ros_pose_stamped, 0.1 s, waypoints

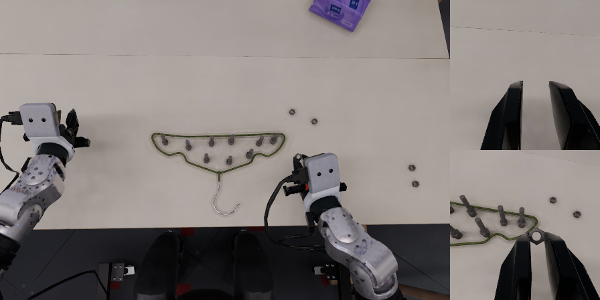R 315 -126 109, 79 30 -54, 38 -92 5, 12. L 339 334 94, 85 21 -48, 24 -97 0, 22. Camera 151 24 719, 26 -1 -97, 15 -99 5
right_pose: {position: {x: 0.3155, y: -0.1257, z: 0.1086}, orientation: {x: -0.859, y: -0.181, z: -0.473, w: 0.072}}
right_gripper: {position: 0.0124}
left_pose: {position: {x: 0.3389, y: 0.3339, z: 0.0935}, orientation: {x: -0.855, y: -0.106, z: -0.504, w: 0.062}}
left_gripper: {position: 0.0222}

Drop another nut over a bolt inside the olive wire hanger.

right_pose: {position: {x: 0.2941, y: -0.1122, z: 0.0994}, orientation: {x: -0.871, y: -0.190, z: -0.443, w: 0.097}}
right_gripper: {position: 0.0000}
left_pose: {position: {x: 0.3395, y: 0.3331, z: 0.0934}, orientation: {x: -0.854, y: -0.102, z: -0.506, w: 0.062}}
left_gripper: {position: 0.0217}
